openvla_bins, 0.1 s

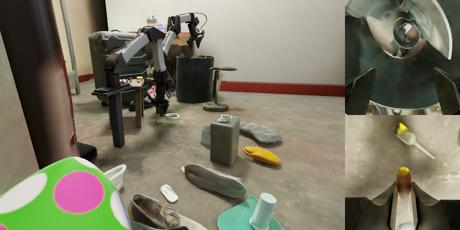R -66 -5 1224, -11 89 45, 72 -24 65, 20. L 203 -621 1697, 37 73 57, 63 26 -73, 86. Camera 490, 0 -94 -34

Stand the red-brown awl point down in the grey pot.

129 129 129 128 128 128 0 128 128 128 128 128 128 255
